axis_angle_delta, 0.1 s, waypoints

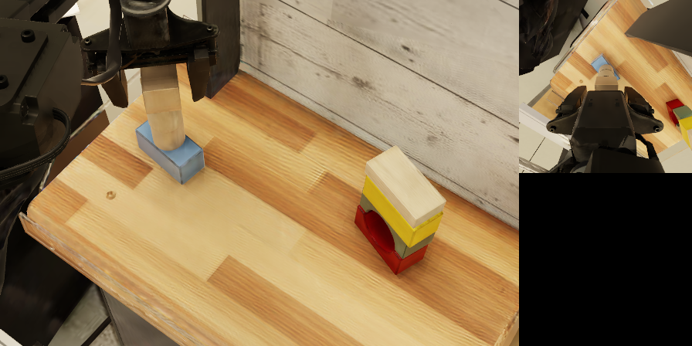R 287 148 115, -2 -2 -100, 70 -72 0, 50. Camera 11 -152 616, 43 32 -84, 59 -81 0

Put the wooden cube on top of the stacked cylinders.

position: -1.3 -0.8 5.1; rotation: 0.47 -0.87 0.13 1.7; gripper: 5.1
